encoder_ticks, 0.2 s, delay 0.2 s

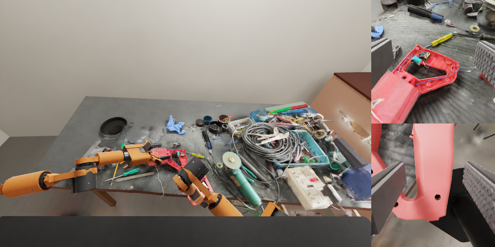R joints 122 -106 -134 -82 -8 119 98, 300 -73 38, 18 -27 -95, -83 -55 0, 54. L joints -109 -53 165 -124 2 43 -36, 455 96 189, 48 -67 -56, -81 -58 0, 71. Torso joints 284. Base. Camera 56 -2 800, 69 0 -73, 0 -100 0
3440,837,520,1115,1958,3408,3162,54,810,1444,3927,632,2071,2534,1638,71,284,0,0,2048

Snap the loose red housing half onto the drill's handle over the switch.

3451,848,495,1124,1993,3402,3192,55,810,1444,3927,632,2071,2534,1638,73,284,0,0,2048
